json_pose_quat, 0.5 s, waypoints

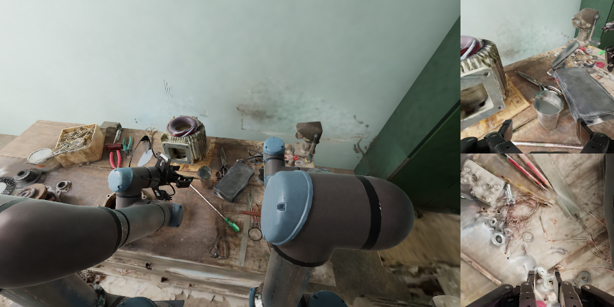R 519 -206 67, 14 -14 -98, 72 69 0, 28. L 515 187 170, 56 -51 -65, -69 -73 -2, 87. Camera -56 7 905, 68 -2 -73, -3 -100 0
{"right": {"position": [0.519, -0.206, 0.067], "rotation": [0.093, 0.389, 0.916, -0.037], "gripper": 0.028}, "left": {"position": [0.515, 0.187, 0.170], "rotation": [0.146, 0.843, -0.340, 0.391], "gripper": 0.087}}

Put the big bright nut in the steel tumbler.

{"left": {"position": [0.531, 0.152, 0.139], "rotation": [0.163, 0.832, -0.316, 0.425], "gripper": 0.088}}
